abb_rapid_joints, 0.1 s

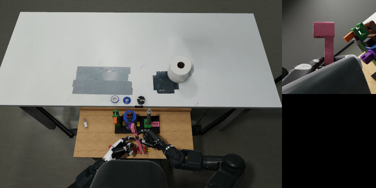R joints -48 -44 81 -29 63 7 -44, 345 1 132, 16 98 14, 79 -3 -62, 15, tips -18 96 192, -10 129 185, -19 101 133, -40 110 125, -61 122 120. L joints -7 25 -39 -30 -66 23 36, 326 15 96, 45 -67 59, 78 -3 -63, 34, tips 61 91 162, 53 159 157, 50 112 118, 72 114 107, 94 120 97. Camera 77 -37 1145, 44 2 -90, 5 -100 0
T_ROB_R: MoveAbsJ [-47.7,-44.0,80.7,-28.7,63.4,6.9,-43.8], vmax, fine, tool0;
T_ROB_R: g_MoveTo 15.3;
T_ROB_R: Set_thumb [-17.8,96.2,191.6];
T_ROB_R: Set_index [-10.1,128.6,184.7];
T_ROB_R: Set_middle [-18.6,100.6,133.4];
T_ROB_R: Set_ring [-40.0,109.8,125.4];
T_ROB_R: Set_little [-60.8,122.2,120.1];
T_ROB_L: MoveAbsJ [-7.5,25.5,-39.4,-29.7,-65.9,23.4,36.0], vmax, fine, tool0;
T_ROB_L: g_MoveTo 33.8;
T_ROB_L: Set_thumb [61.4,90.9,161.8];
T_ROB_L: Set_index [53.2,158.5,157.2];
T_ROB_L: Set_middle [50.3,112.0,117.9];
T_ROB_L: Set_ring [71.8,114.1,107.0];
T_ROB_L: Set_little [94.1,119.6,96.7];

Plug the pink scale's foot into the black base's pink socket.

T_ROB_R: MoveAbsJ [-47.7,-44.0,81.0,-28.8,63.5,6.8,-43.9], vmax, fine, tool0;
T_ROB_R: g_MoveTo 0.0;
T_ROB_R: Set_thumb [-17.8,96.1,191.7];
T_ROB_R: Set_index [-10.1,128.5,184.6];
T_ROB_L: MoveAbsJ [-9.9,26.1,-43.1,-30.0,-66.7,20.8,38.4], vmax, fine, tool0;
T_ROB_L: g_MoveTo 38.4;
T_ROB_L: Set_thumb [61.4,91.3,161.8];
T_ROB_L: Set_index [53.1,157.7,157.1];
T_ROB_L: Set_middle [50.3,112.0,117.8];
T_ROB_L: Set_ring [71.7,114.1,106.9];
